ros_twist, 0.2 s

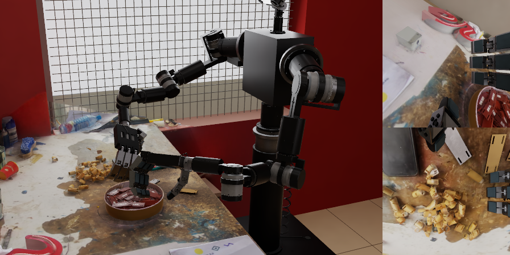R 595 -138 40, 30 -40 -87, -69 -72 10, 114, tips -113 -41 144, -160 -171 125, -135 -194 130, -108 -212 122. L 580 375 150, 25 32 -92, 96 -21 19, 58, tips -112 60 135, -120 128 137, -94 145 136, -70 163 128. Camera 938 1678 887, -32 -88 -34, -94 34 0

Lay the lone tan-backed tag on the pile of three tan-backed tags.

right_twist: {linear: {x: -0.008, y: 0.001, z: -0.002}, angular: {x: 0.00, y: 0.00, z: 0.00}}
right_gripper: {position: 0.114}
right_thumb: {thumb_x: 0.000, thumb_y: 0.000, thumb_z: 0.000}
right_index: {index_x: 0.000, index_y: 0.000, index_z: 0.000}
right_middle: {middle_x: 0.000, middle_y: 0.000, middle_z: 0.000}
right_ring: {ring_x: 0.000, ring_y: 0.000, ring_z: 0.000}
left_twist: {linear: {x: 0.000, y: 0.000, z: 0.000}, angular: {x: 0.00, y: 0.00, z: 0.00}}
left_gripper: {position: 0.057}
left_thumb: {thumb_x: 0.000, thumb_y: 0.000, thumb_z: 0.000}
left_index: {index_x: 0.000, index_y: 0.000, index_z: 0.000}
left_middle: {middle_x: 0.000, middle_y: 0.000, middle_z: 0.000}
left_ring: {ring_x: 0.000, ring_y: 0.000, ring_z: 0.000}
